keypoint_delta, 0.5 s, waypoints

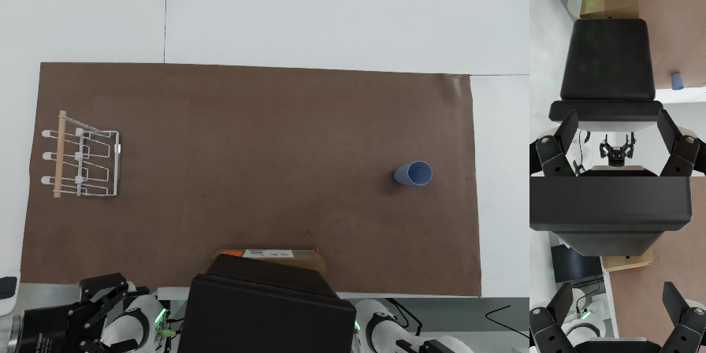R 229 460 -295, -49 87 10, 18 -1 98, 88. L -216 458 -207, 68 73 -13, 18 0 98, 88. Camera 878, 0 100 9, 100 0 0

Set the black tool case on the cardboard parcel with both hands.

R500502500500500500500500500 L499501498500500496502500505
